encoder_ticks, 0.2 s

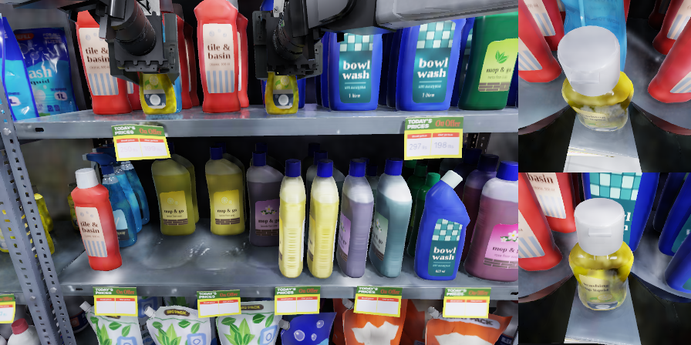R joints 49 102 102 -9 41 5, 421 -14 81, 99 12 -12, 13 -99 2, 63. L joints -26 81 89 -26 -34 -10, 406 231 80, 95 16 -27, 16 -99 -1, 64. Camera -143 5 76, 94 5 -33, 4 -100 -2
2601,3205,3204,1946,2517,2108,63,1752,2968,3057,1747,1662,1936,64

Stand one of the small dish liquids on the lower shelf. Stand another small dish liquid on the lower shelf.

2599,3209,3236,1914,2509,2110,22,1748,2973,3088,1725,1652,1934,23
